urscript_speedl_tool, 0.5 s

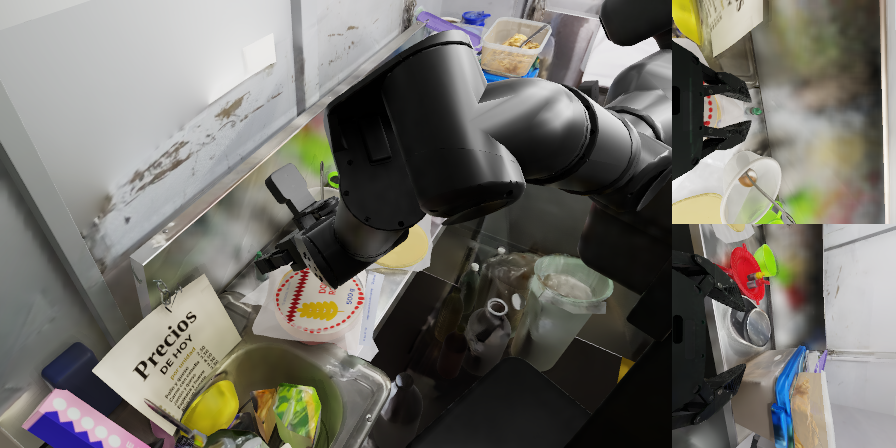R 423 624 1022, -74 25 63, 65 2 76, 95. L -120 650 605, -53 71 47, 67 0 75, 38. Camera 740, 0 68 73, 100 0 0

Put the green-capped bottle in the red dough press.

speedl(in_tool([0.000, 0.000, 0.000, 0.00, 0.00, 0.00]), a=5) # right
rq_move(0) # right
speedl(in_tool([0.000, 0.000, 0.065, 0.01, 0.00, -0.02]), a=5) # left
rq_move(140) # left
